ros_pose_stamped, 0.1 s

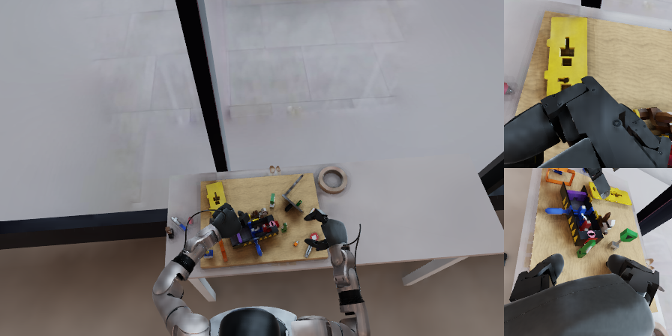R 309 -183 150, 30 75 -59, 90 -3 43, 55, tips -14 43 129, -15 107 126, -47 34 57. L 385 70 85, 52 7 -85, 20 -98 4, 65, tips 31 39 121, 33 114 127, 51 33 44. Camera -41 -21 1173, 49 0 -87, -3 -100 -2
right_pose: {position: {x: 0.3085, y: -0.1829, z: 0.1500}, orientation: {x: -0.572, y: -0.684, z: -0.431, w: 0.138}}
right_gripper: {position: 0.0546}
right_thumb: {thumb_x: -0.0138, thumb_y: 0.0429, thumb_z: 0.1288}
right_index: {index_x: -0.0154, index_y: 0.1065, index_z: 0.1261}
right_middle: {middle_x: -0.0473, middle_y: 0.0345, middle_z: 0.0569}
left_pose: {position: {x: 0.3851, y: 0.0697, z: 0.0850}, orientation: {x: -0.957, y: -0.100, z: -0.273, w: 0.009}}
left_gripper: {position: 0.0654}
left_thumb: {thumb_x: 0.0313, thumb_y: 0.0389, thumb_z: 0.1212}
left_index: {index_x: 0.0332, index_y: 0.1145, index_z: 0.1274}
left_middle: {middle_x: 0.0510, middle_y: 0.0332, middle_z: 0.0444}

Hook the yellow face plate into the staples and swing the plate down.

right_pose: {position: {x: 0.3085, y: -0.1828, z: 0.1501}, orientation: {x: -0.572, y: -0.684, z: -0.431, w: 0.138}}
right_gripper: {position: 0.0602}
right_thumb: {thumb_x: -0.0137, thumb_y: 0.0435, thumb_z: 0.1287}
right_index: {index_x: -0.0151, index_y: 0.1057, index_z: 0.1260}
left_pose: {position: {x: 0.3974, y: 0.0798, z: 0.0770}, orientation: {x: -0.952, y: -0.100, z: -0.287, w: 0.026}}
left_gripper: {position: 0.0722}
left_thumb: {thumb_x: 0.0313, thumb_y: 0.0391, thumb_z: 0.1213}
left_index: {index_x: 0.0331, index_y: 0.1142, index_z: 0.1274}
